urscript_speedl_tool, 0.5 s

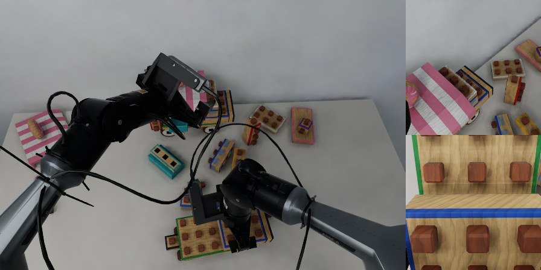R 67 682 202, 0 100 0, -18 0 98, 95. L -26 468 403, 52 52 68, 76 8 -64, 99. Camera 800, 0 84 54, 100 0 0

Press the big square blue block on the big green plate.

speedl(in_tool([0.000, -0.010, -0.008, 0.05, 0.09, 0.05]), a=5) # right
rq_move(116) # right
speedl(in_tool([0.011, 0.016, -0.037, -0.03, 0.03, 0.02]), a=5) # left
rq_move(57) # left
